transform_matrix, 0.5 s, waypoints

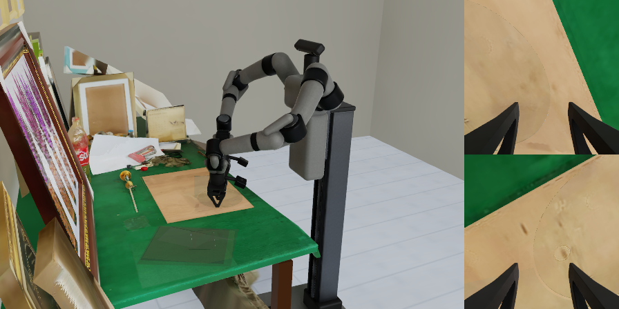R 338 -73 38, 7 14 -99, 40 90 16, 45. L 406 87 34, -6 -14 -99, 41 90 -15, 45. Camera 901 1644 821, -31 -89 -34, -94 33 0
right matrix: -0.914 0.400 0.073 0.338 0.406 0.903 0.138 -0.073 -0.011 0.156 -0.988 0.038; gripper: 0.045
left matrix: -0.911 0.409 -0.064 0.406 0.413 0.900 -0.140 0.087 0.000 -0.154 -0.988 0.034; gripper: 0.045

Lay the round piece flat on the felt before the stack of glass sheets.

right matrix: -0.914 0.398 0.071 0.337 0.405 0.902 0.148 -0.072 -0.005 0.164 -0.986 0.017; gripper: 0.025
left matrix: -0.909 0.412 -0.065 0.406 0.417 0.897 -0.147 0.087 -0.002 -0.160 -0.987 0.015; gripper: 0.026
